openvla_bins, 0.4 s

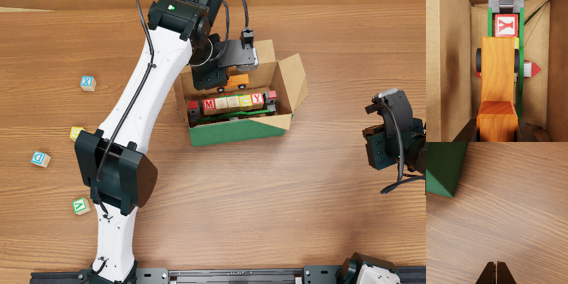R 312 -16 715, -20 -25 95, 93 -35 10, 0. L 17 -138 772, 35 20 91, 13 96 -26, 22. Camera 882, -1 -33 -94

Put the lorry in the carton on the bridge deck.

128 128 128 128 128 128 0 129 135 149 121 125 128 15
